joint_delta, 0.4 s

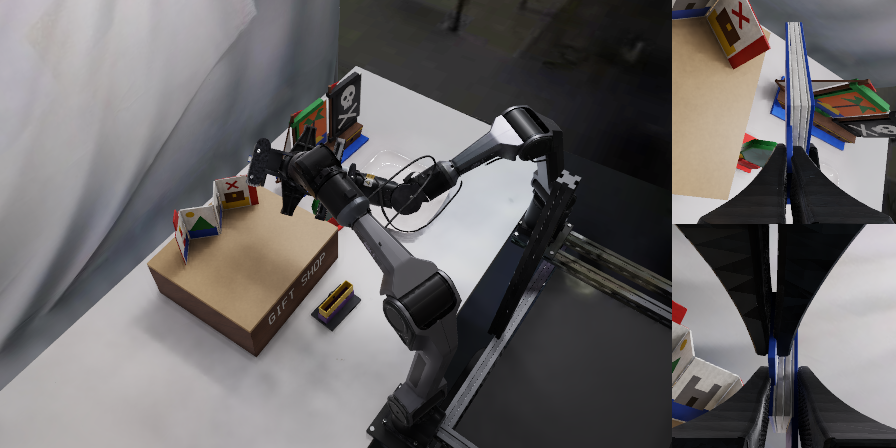R joints 57 115 -83 54 -48 -84, 413 114 327, 92 37 10, 23 -75 61, 13. L joints -15 92 -97 -14 58 -40, 405 139 354, 60 -38 -71, 23 -77 60, 2. Camera -109 693 1158, 36 -49 -79, -81 -59 0

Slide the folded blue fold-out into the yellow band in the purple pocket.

R501500499503499498487 L500500500499500500498
